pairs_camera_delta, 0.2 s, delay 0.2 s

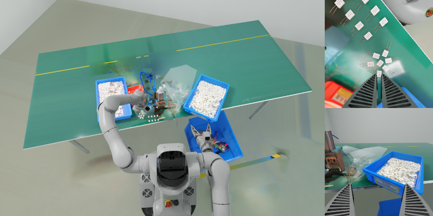R 284 135 1347, -6 -62 78, 100 -7 1, 119. L -214 42 1571, -17 38 91, -52 75 -41, 9. Camera 1417, -1 -48 -87

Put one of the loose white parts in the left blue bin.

R: grip=-1 | L: position x=+1 y=-32 z=-71 rotation rx=+2.5 ry=-0.6 rz=-4.7 grip=-4
